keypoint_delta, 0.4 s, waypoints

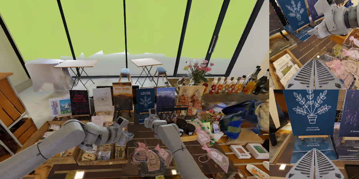R 108 654 650, -7 60 80, 100 0 9, 0. L -18 600 455, 47 71 53, 75 0 -66, 0. Base. Camera 674, 0 50 87, 100 0 0

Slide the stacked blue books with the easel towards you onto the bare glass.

R499501489501501499501501499 L500500500500500500500500500 B500500500
